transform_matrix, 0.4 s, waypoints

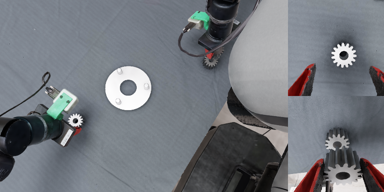R 192 -216 79, -21 4 -98, -20 -98 0, 42. L 427 173 67, 0 -31 -95, -100 3 -1, 68. Camera 200 150 708, 14 -22 -96, -84 -54 0
right matrix: 0.959 -0.195 -0.205 0.192 -0.190 -0.981 0.042 -0.216 -0.210 -0.002 -0.978 0.079; gripper: 0.042
left matrix: -0.033 -0.999 -0.005 0.427 -0.949 0.032 -0.314 0.173 0.314 -0.006 -0.949 0.067; gripper: 0.068

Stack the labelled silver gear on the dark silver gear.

right matrix: 0.959 -0.197 -0.204 0.189 -0.191 -0.980 0.048 -0.211 -0.210 -0.007 -0.978 0.068; gripper: 0.000
left matrix: -0.031 -1.000 -0.006 0.425 -0.947 0.031 -0.319 0.171 0.319 -0.004 -0.948 0.056
